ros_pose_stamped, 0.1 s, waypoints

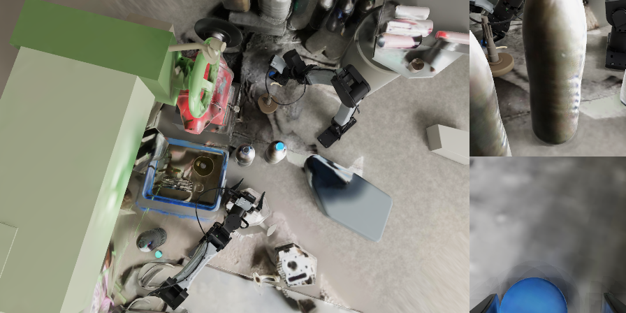R 403 -365 18, 59 20 -78, 34 -94 1, 50. L 65 96 210, 28 -94 -20, -96 -28 -1, 97. Camera 70 182 1502, 10 -9 -99, -66 -75 0
right_pose: {position: {x: 0.4031, y: -0.3648, z: 0.0183}, orientation: {x: -0.929, y: -0.164, z: -0.327, w: 0.052}}
right_gripper: {position: 0.0495}
left_pose: {position: {x: 0.0650, y: 0.0961, z: 0.2096}, orientation: {x: 0.618, y: -0.468, z: 0.509, w: 0.374}}
left_gripper: {position: 0.0974}

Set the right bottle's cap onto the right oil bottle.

right_pose: {position: {x: 0.4079, y: -0.3614, z: 0.0222}, orientation: {x: -0.926, y: -0.162, z: -0.336, w: 0.058}}
right_gripper: {position: 0.0485}
left_pose: {position: {x: 0.0646, y: 0.0961, z: 0.2086}, orientation: {x: 0.619, y: -0.469, z: 0.505, w: 0.375}}
left_gripper: {position: 0.0977}
